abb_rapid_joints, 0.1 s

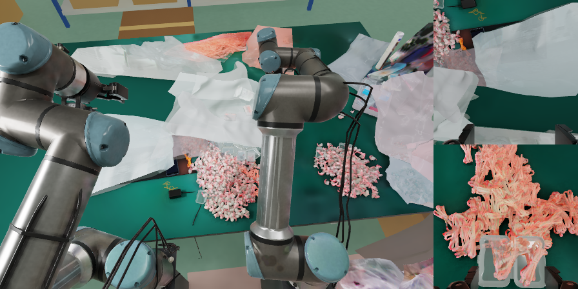R joints 83 -41 64 -106 -109 -69, 751 -287 36, -16 -30 -94, -90 44 1, 73. L joints 72 -127 112 -103 -81 -14, 373 309 436, 49 0 -87, 2 100 1, 87. Camera -114 24 934, 55 -1 -83, -4 -100 -2
T_ROB_R: MoveAbsJ [83.5,-40.5,63.5,-105.6,-108.8,-68.9], vmax, fine, tool0;
T_ROB_R: g_MoveTo 73.4;
T_ROB_L: MoveAbsJ [71.6,-127.0,111.8,-103.1,-81.3,-14.5], vmax, fine, tool0;
T_ROB_L: g_MoveTo 87.4;

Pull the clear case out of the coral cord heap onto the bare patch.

T_ROB_R: MoveAbsJ [82.8,-42.0,61.5,-102.6,-108.8,-69.6], vmax, fine, tool0;
T_ROB_R: g_MoveTo 32.9;
